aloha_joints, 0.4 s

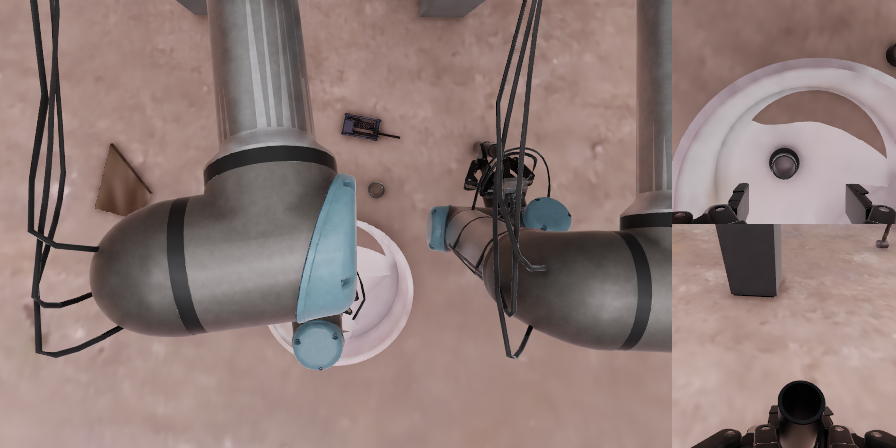R joints -92 -15 102 -132 -95 -5, -315 -328 79, 71 6 -71, 8 -100 0, 29. L joints 278 -25 97 -163 -90 -5, -580 14 156, -1 0 -100, 23 -97 0, 74. Camera -247 -4 1282, -18 -1 -98, 1 -100 1
[4.856, -0.432, 1.697, -2.839, -1.572, -0.086, 0.84, -1.605, -0.263, 1.789, -2.312, -1.660, -0.084, 0.33]

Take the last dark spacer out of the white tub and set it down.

[4.842, -0.343, 1.611, -2.835, -1.570, -0.044, 0.84, -1.605, -0.263, 1.789, -2.312, -1.660, -0.084, 0.00]
